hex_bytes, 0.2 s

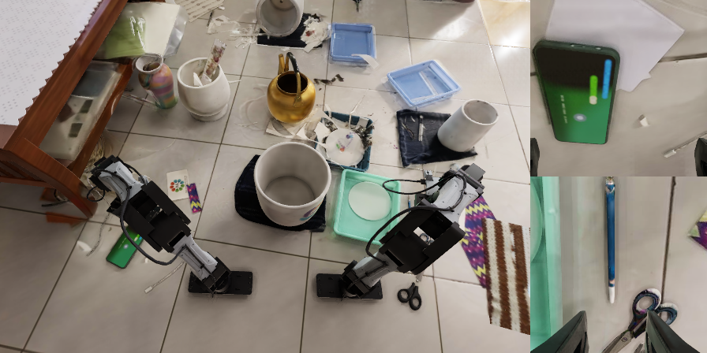R 492 868 330, 10 99 9, 98 -8 -16, 38. L -421 869 311, -9 96 -27, 96 1 -29, 97. Camera 971, -1 88 47, 100 2 0

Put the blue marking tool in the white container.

7FF8168BB8347FF81E9C779174B9757CF801839013
